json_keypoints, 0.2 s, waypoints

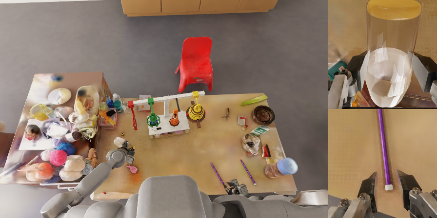R 167 -398 56, 48 20 -86, 38 -92 0, 29. L 446 273 109, 52 0 -85, -77 44 -47, 53. Camera 32 10 1451, 46 -1 -89, -4 -100 -1
{"right": {"points": [109.6, -422.3, 158.7, 157.4, -375.7, 56.1, 176.0, -420.6, 55.9]}, "left": {"points": [383.8, 272.7, 211.1, 418.6, 289.0, 91.7, 474.2, 257.0, 125.6]}}

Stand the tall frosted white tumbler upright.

{"right": {"points": [101.3, -426.6, 156.4, 146.9, -381.3, 52.3, 165.6, -425.5, 52.3]}, "left": {"points": [395.1, 264.0, 205.1, 421.5, 289.6, 86.6, 471.6, 258.6, 107.6]}}
